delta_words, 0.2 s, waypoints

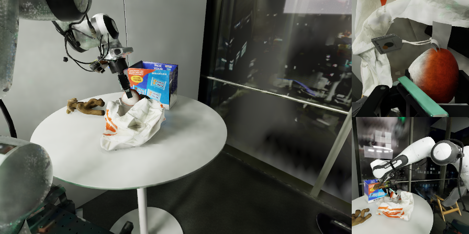R -192 307 810, 37 90 -24, -18 32 93, 66. Camera 460, 2 44 90, 100 -4 0

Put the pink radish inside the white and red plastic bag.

R left 3 down 42 near 10 tipaway 1 cw 4 close 40
